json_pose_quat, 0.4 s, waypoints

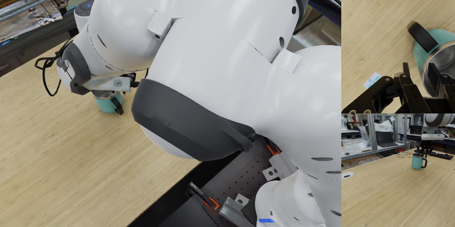R 590 118 98, 0 -1 -100, 70 71 -1, 32. Camera 117 286 842, 35 -29 -89, -64 -77 0
{"arm": {"position": [0.590, 0.118, 0.098], "rotation": [0.001, 0.379, 0.925, -0.004], "gripper": 0.032}}

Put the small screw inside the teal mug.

{"arm": {"position": [0.578, 0.110, 0.165], "rotation": [0.001, 0.337, 0.941, 0.000]}}
